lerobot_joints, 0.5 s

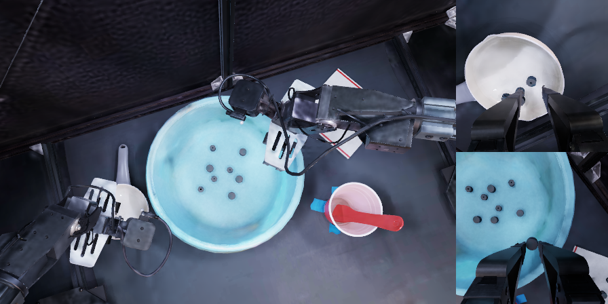R joints -31 21 -9 -2 63 12, 259 -33 123, 15 18 -97, 75 -66 -1, 15. L joints 54 -7 46 0 51 83, 208 325 45, 0 0 -100, -86 50 0, 22. Camera 132 98 751, 19 -6 -98, -31 -95 0
{"right_j1.pos": -30.6, "right_j2.pos": 21.3, "right_j3.pos": -8.7, "right_j4.pos": -2.2, "right_j5.pos": 63.4, "right_j6.pos": 12.0, "right_grip.pos": 25, "left_j1.pos": 54.2, "left_j2.pos": -7.5, "left_j3.pos": 46.1, "left_j4.pos": 0.4, "left_j5.pos": 50.8, "left_j6.pos": 83.4, "left_grip.pos": 36}

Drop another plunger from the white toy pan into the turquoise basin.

{"right_j1.pos": -27.0, "right_j2.pos": 40.8, "right_j3.pos": -28.3, "right_j4.pos": -2.8, "right_j5.pos": 63.6, "right_j6.pos": 14.5, "right_grip.pos": 0, "left_j1.pos": 54.4, "left_j2.pos": -4.1, "left_j3.pos": 47.9, "left_j4.pos": 0.5, "left_j5.pos": 45.8, "left_j6.pos": 83.3, "left_grip.pos": 37}
